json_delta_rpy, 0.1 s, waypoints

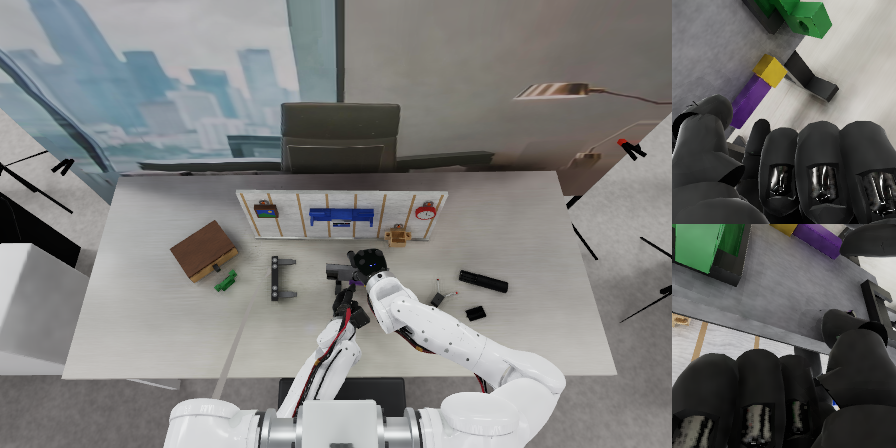R 429 -48 148, 8 49 -87, -99 13 -2, 12, tips -12 -137 189, -5 -154 187, -19 -118 105, -9 -115 98, 5 -116 88. L 396 -44 67, 95 -30 3, 3 -3 -100, 24, tips -18 139 199, -12 165 191, -13 122 113, 1 121 103, 13 122 90. Camera 22 -5 1233, 45 1 -89, -2 -100 -2

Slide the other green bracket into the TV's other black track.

{"right": {"position": {"x": -0.8, "y": -0.3, "z": -0.1}, "rotation": {"roll": -0.2, "pitch": 0.2, "yaw": -0.1}, "grip": 0.00, "thumb": {"thumb_x": -0.2, "thumb_y": -0.1, "thumb_z": 0.0}}, "left": {"position": {"x": -6.3, "y": 36.6, "z": 12.9}, "rotation": {"roll": 0.5, "pitch": 0.1, "yaw": -6.4}, "grip": 0.27, "thumb": {"thumb_x": 0.8, "thumb_y": 0.7, "thumb_z": -0.3}, "index": {"index_x": 0.5, "index_y": -0.7, "index_z": -0.4}, "ring": {"ring_x": -0.1, "ring_y": 0.1, "ring_z": -0.1}, "little": {"little_x": -0.1, "little_y": 0.0, "little_z": -0.1}}}
